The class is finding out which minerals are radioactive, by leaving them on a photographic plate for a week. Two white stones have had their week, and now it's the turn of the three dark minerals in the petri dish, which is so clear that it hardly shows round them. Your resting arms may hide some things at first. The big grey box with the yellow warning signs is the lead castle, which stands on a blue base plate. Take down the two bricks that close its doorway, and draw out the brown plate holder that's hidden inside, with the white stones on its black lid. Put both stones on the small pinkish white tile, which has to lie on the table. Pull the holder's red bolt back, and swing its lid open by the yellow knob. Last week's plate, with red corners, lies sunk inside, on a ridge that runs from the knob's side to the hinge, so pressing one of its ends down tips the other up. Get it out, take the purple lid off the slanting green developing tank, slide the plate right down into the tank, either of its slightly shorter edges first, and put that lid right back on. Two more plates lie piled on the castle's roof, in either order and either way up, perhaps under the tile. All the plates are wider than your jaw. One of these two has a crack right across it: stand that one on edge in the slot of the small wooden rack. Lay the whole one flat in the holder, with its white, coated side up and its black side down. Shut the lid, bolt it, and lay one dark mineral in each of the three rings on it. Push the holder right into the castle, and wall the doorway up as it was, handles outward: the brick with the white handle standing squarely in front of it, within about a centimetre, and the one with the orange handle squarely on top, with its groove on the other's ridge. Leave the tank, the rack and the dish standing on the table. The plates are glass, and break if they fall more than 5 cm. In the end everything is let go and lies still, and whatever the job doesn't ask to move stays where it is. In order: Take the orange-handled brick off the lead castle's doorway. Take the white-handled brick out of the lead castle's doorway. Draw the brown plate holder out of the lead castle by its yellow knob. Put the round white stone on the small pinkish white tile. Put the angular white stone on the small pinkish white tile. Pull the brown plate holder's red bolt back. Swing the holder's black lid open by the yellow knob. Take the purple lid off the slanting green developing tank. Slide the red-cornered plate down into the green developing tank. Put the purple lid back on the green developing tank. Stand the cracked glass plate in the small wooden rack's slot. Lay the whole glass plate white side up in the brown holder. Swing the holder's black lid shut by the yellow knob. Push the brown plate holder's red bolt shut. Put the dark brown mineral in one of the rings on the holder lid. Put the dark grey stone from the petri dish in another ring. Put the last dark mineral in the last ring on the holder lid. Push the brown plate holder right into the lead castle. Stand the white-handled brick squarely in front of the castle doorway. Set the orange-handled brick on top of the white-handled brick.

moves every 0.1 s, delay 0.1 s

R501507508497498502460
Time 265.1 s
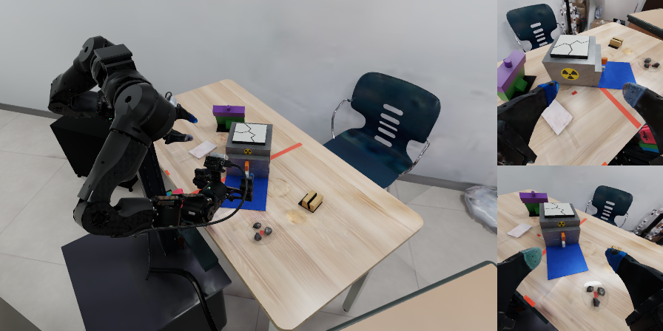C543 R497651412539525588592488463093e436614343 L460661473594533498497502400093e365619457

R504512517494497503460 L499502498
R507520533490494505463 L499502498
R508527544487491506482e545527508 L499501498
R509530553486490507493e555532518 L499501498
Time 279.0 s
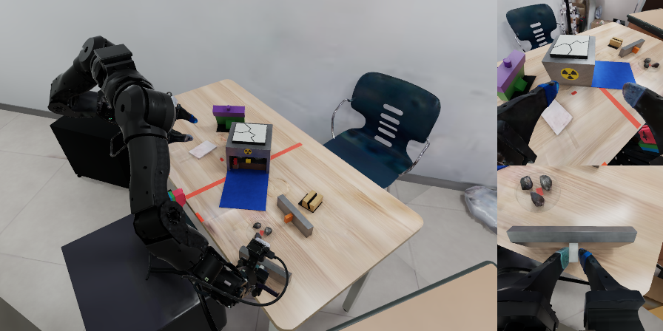C543 R515696359538573557583500445012e465614341 L460661473594533498497502400093e365619457

R503497504503501498490e504498500
R504496502
R507494502502501497490
R507495502502501497490
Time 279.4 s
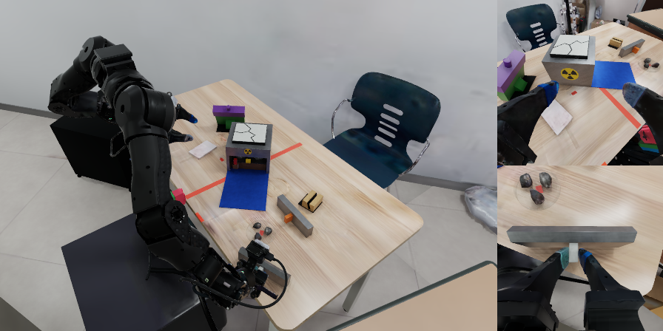C543 R514697360538572558583500445012e466614341 L460661473594533498497502400093e365619457

R505496502
R503498501
hold
hold
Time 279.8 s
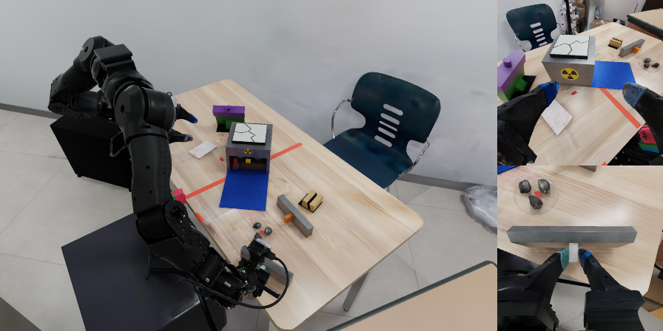C543 R515696360540571559583500444012e466614341 L460661473594533498497502400093e365619457

hold
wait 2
R500506500
R500511501501500501490
R498514501
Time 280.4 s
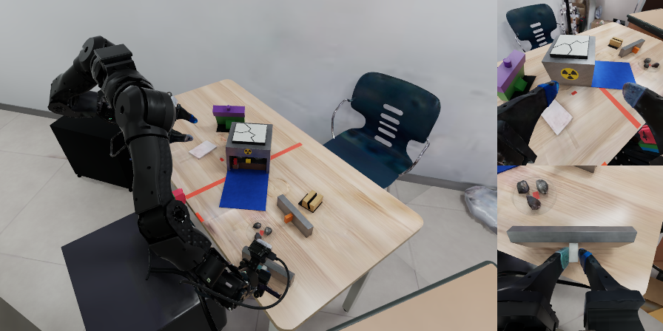C543 R516697360540570559583499444012e467616342 L460661473594533498497502400093e365619457

R497514501
R497509501500500502523
R499503500500500501523
R497503500499500501517
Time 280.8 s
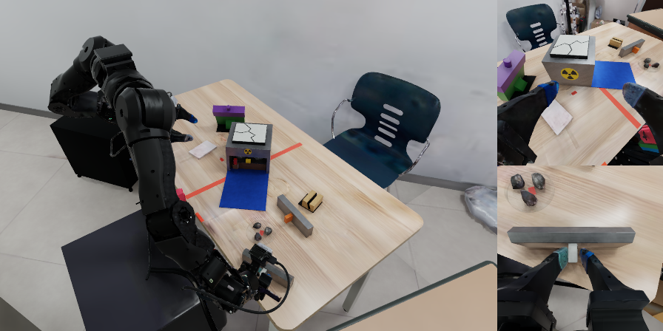C543 R517700361541569560583500444024e468619345 L460661473594533498497502400093e365619457

R494505500
R494504500
R494504499
R495504499
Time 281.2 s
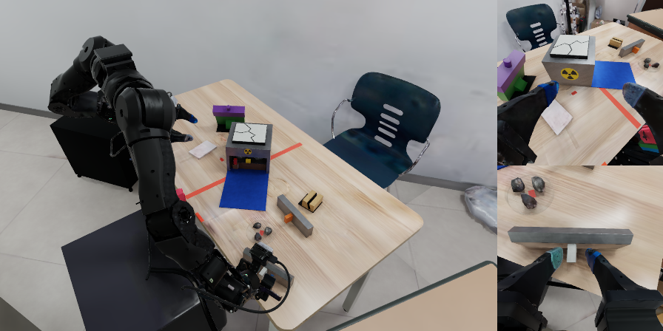C543 R517699361541569560583500443033e468619345 L460661473594533498497502400093e365619457

R496503499
R497502499
R498501499
hold
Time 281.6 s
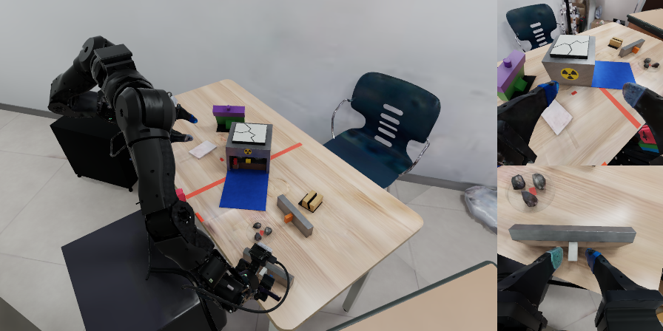C543 R516700361540570560583501444033e467619345 L460661473594533498497502400093e365619457

hold
R497493494
R493485489
R490477489502498500500
R488473494504496500500
